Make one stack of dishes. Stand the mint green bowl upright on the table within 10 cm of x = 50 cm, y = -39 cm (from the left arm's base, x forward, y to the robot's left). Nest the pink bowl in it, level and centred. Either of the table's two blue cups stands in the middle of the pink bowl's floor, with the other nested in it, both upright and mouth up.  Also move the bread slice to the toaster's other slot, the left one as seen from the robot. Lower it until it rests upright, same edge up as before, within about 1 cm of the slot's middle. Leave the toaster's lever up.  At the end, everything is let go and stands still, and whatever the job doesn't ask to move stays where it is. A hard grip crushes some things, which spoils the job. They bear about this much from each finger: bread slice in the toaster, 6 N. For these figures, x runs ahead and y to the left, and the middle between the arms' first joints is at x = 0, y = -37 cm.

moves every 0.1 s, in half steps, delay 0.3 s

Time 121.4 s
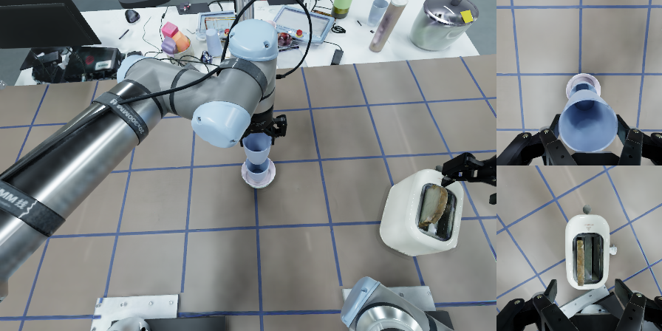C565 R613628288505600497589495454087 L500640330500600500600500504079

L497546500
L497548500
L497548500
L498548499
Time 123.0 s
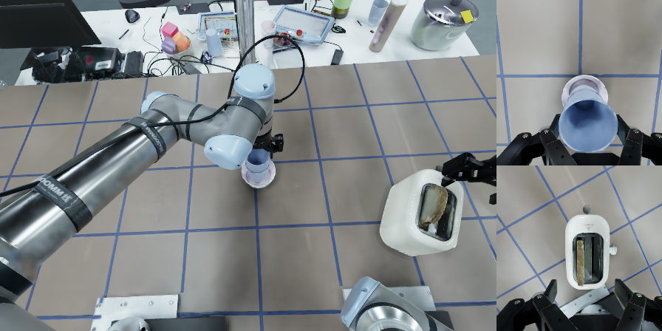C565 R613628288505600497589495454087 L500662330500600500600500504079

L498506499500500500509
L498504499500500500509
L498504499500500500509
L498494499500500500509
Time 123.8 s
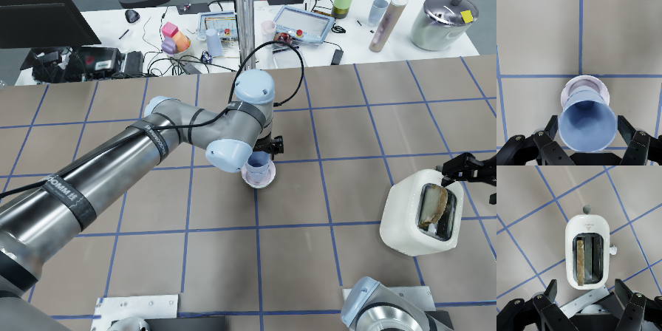C565 R613628288505600497589495454087 L500664329500600500600500504088

L500394503
L500384503
L500382500
L500396500
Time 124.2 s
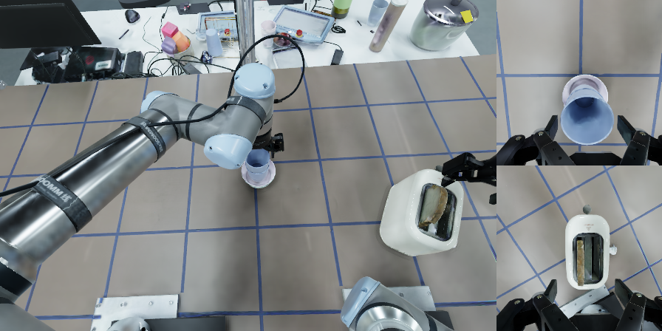C565 R613628288505600497589495454087 L500659329500600500600500504088

L500412500
L500438500
L500458500
L500474500
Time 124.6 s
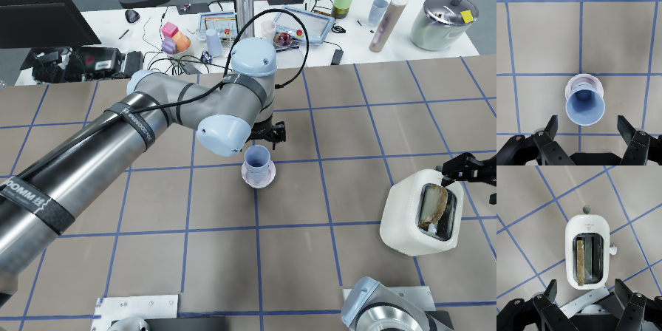C565 R613628288505600497589495454087 L500647330500600500600500504088

L500484500
L500490500
L500496500
hold
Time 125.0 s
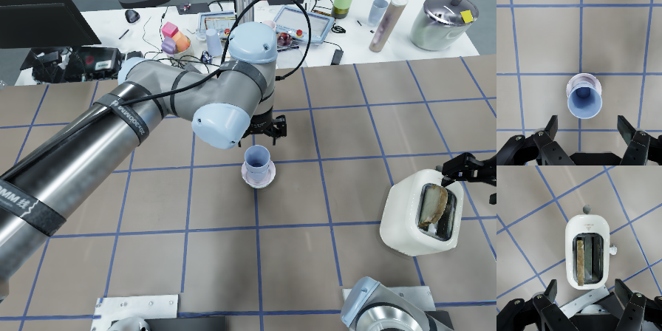C565 R613628288505600497589495454087 L500641330500600500600500504088

hold
hold
L500504500
L500504500
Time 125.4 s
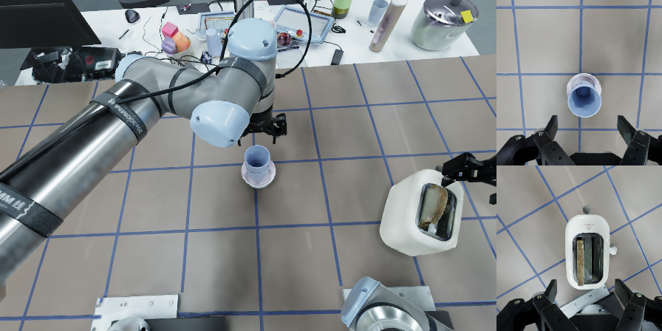C565 R613628288505600497589495454087 L500640330500600500600500504088

L500504500
hold
hold
hold
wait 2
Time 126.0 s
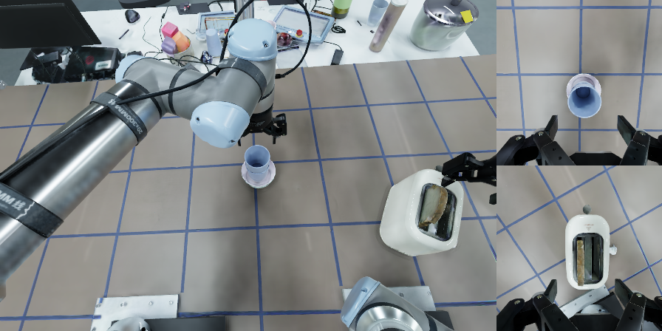C565 R613628288505600497589495454087 L500640330500600500600500504088

hold
hold
hold
hold
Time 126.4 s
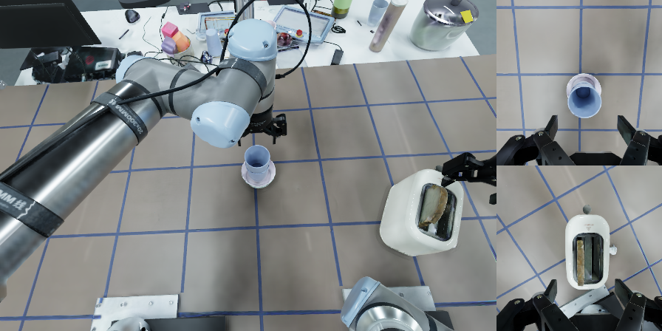C565 R613628288505600497589495454087 L500640330500600500600500504088

hold
hold
hold
hold
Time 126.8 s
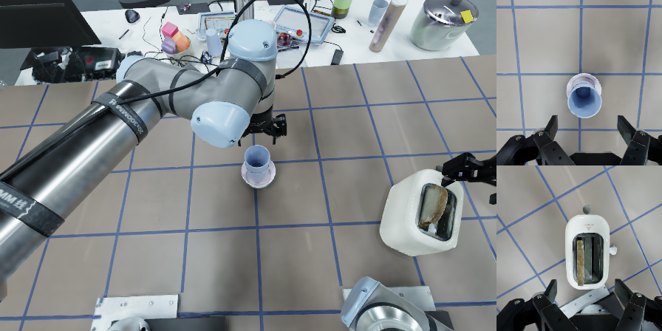C565 R613628288505600497589495454087 L500640330500600500600500504088

done
